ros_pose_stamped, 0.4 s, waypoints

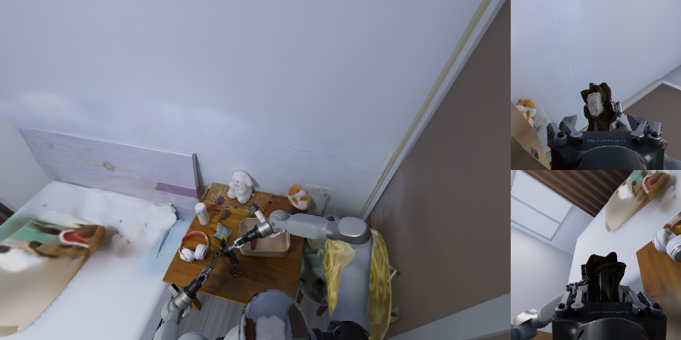R 423 153 296, -27 90 -35, 57 -15 -81, 44. L 386 199 275, 58 -71 40, -58 -2 82, 80. Camera -63 31 1343, 69 -4 -72, -8 -100 -2
right_pose: {position: {x: 0.4231, y: 0.1535, z: 0.2965}, orientation: {x: -0.755, y: -0.324, z: -0.067, w: 0.565}}
right_gripper: {position: 0.0441}
left_pose: {position: {x: 0.3861, y: 0.1987, z: 0.2754}, orientation: {x: 0.547, y: 0.058, z: 0.459, w: 0.698}}
left_gripper: {position: 0.0803}

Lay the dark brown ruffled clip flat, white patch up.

right_pose: {position: {x: 0.4355, y: 0.1795, z: 0.3133}, orientation: {x: -0.712, y: -0.356, z: -0.065, w: 0.602}}
right_gripper: {position: 0.0000}
left_pose: {position: {x: 0.4017, y: 0.1798, z: 0.2830}, orientation: {x: 0.537, y: 0.061, z: 0.456, w: 0.707}}
left_gripper: {position: 0.0801}
